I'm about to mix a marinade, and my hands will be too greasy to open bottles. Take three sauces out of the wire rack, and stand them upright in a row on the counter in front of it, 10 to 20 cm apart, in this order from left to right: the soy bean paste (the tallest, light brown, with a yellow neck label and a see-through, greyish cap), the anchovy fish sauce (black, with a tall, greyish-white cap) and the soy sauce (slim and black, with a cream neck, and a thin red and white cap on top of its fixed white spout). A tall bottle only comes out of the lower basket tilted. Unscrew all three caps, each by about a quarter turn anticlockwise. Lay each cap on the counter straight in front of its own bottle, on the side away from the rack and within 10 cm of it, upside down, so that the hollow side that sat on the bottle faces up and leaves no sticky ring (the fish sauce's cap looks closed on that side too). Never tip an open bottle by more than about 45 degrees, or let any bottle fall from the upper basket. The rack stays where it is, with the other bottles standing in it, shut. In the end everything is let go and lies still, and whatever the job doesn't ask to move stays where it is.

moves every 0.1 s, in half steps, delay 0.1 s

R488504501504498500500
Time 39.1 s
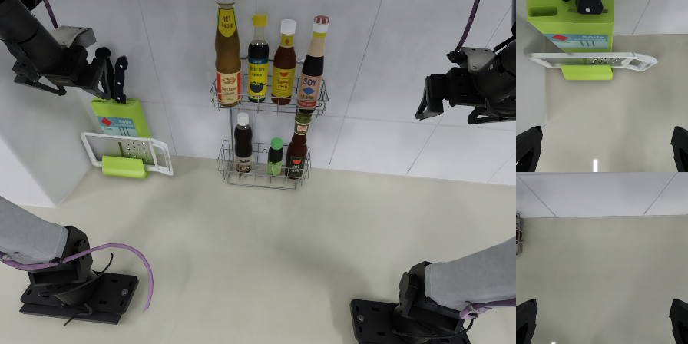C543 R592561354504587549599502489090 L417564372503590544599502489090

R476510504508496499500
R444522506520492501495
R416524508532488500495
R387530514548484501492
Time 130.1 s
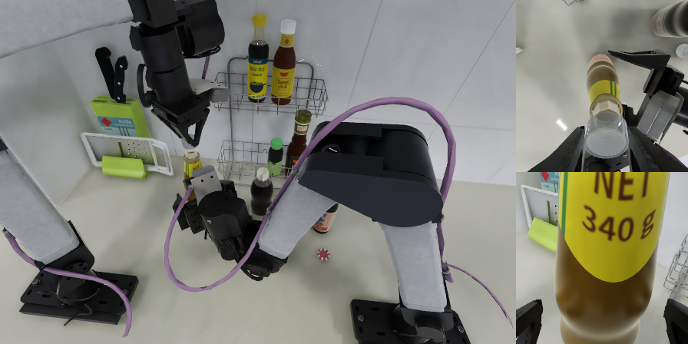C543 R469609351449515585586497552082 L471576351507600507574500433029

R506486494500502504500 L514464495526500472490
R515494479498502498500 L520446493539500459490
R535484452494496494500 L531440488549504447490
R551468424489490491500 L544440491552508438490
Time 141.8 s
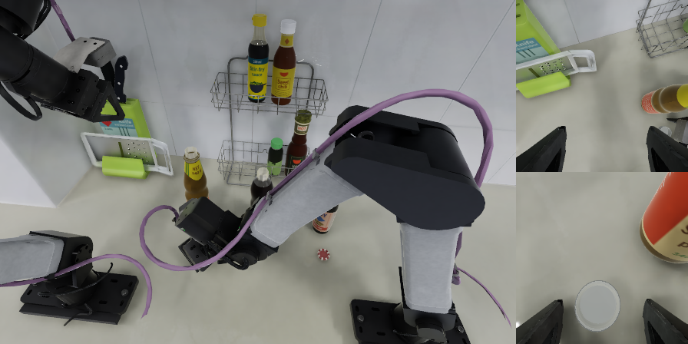C543 R470634331450574545566499575054 L436563354522580556592501462056

R608408469487510493500
R638422463483514487500
R652436462481518481500
R656438468481520479500
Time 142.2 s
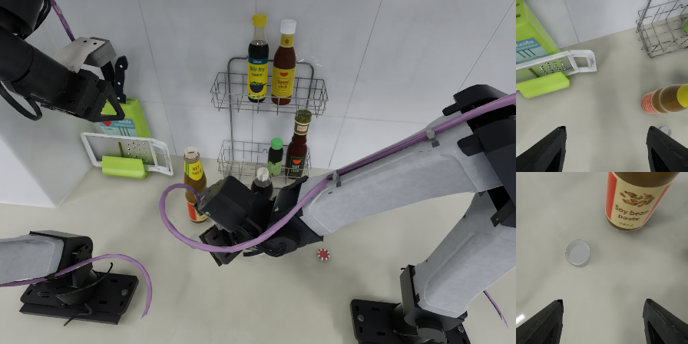C543 R483619326452576544568500573054 L436563354522580556592501462056

R663438475481522479500
R664432491485524481500
R664430501487526483500
R657424514491528487500
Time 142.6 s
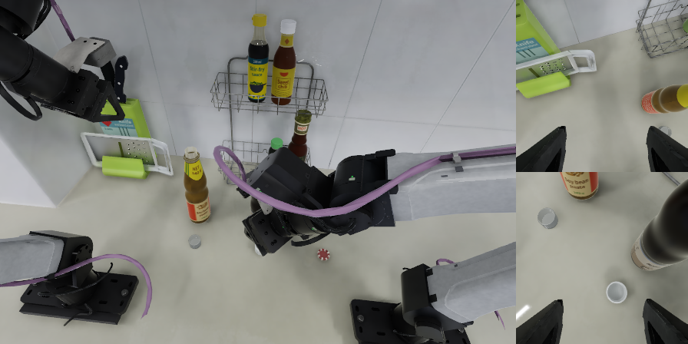C543 R505605323460580544574501567054 L436563354522580556592501462056

R648412524495528490500
R636396531500526496500
R630392531502522498500
R628394528502520498500
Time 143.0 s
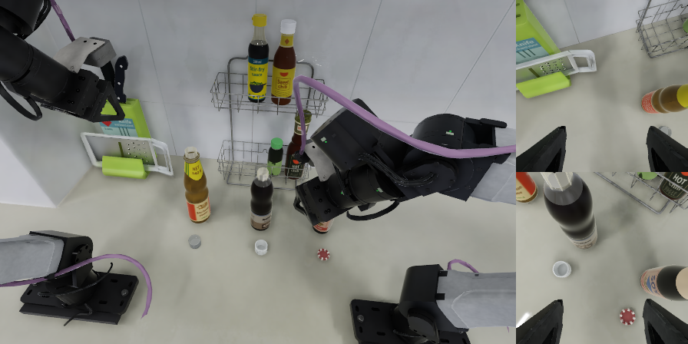C543 R531589329471582550587501549054 L436563354522580556592501462056

R622396524502516498500
R609404519502512498500
R595410516502506500500
R571426509500500500500
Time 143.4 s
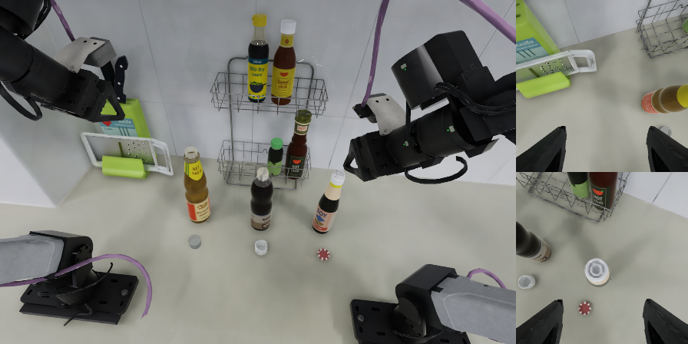C543 R553573337481580557595500531054 L436563354522580556592501462056

R553436507502496502500
R526456502500490502500
R512468499500490502500
R500474496502490502500
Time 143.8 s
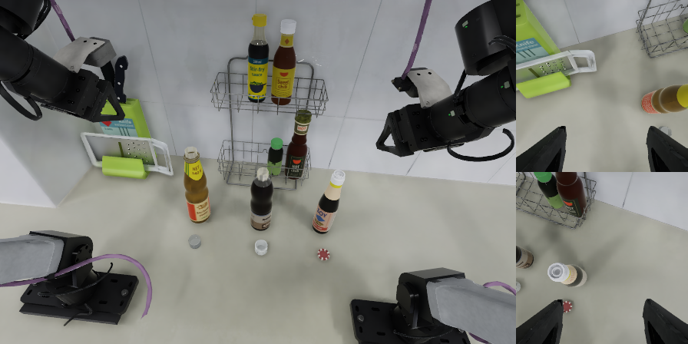C543 R564565339485580558597500526054 L436563354522580556592501462056

R496478496504492502500
R496480496506494504500
R496480498506496504500
R496480500506496504500
